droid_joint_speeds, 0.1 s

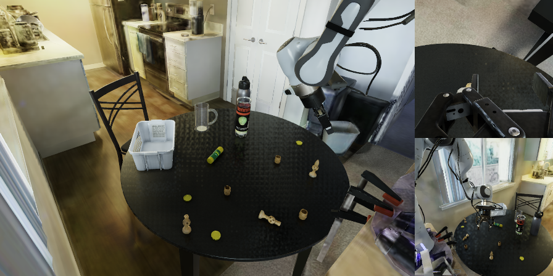R joints 4 28 -11 -129 -25 128 -25, 392 -134 282, -46 -37 -81, -64 77 1, 69. Camera 90 678 722, 65 -52 -55, -63 -78 1

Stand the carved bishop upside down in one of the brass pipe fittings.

[0.20, 0.57, -0.01, 0.39, -0.21, -0.09, 0.12, 0.22]
